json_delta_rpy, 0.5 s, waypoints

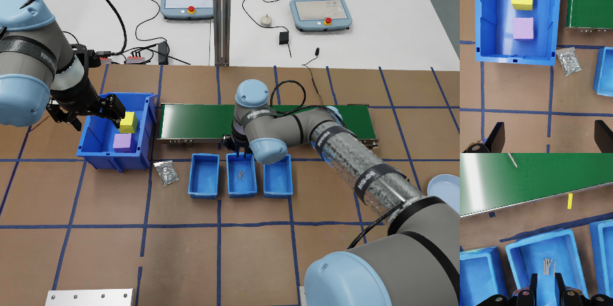R 520 -81 48, 0 0 -100, -21 -98 0, 20. L 461 277 306, 1 -1 -100, 6 -100 1, 88. Camera 77 -17 915, 46 -3 -89, -1 -100 2

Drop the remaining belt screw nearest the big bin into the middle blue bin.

{"right": {"position": {"x": 39.0, "y": 4.2, "z": -1.4}, "rotation": {"roll": 0.0, "pitch": -0.1, "yaw": 7.5}}}
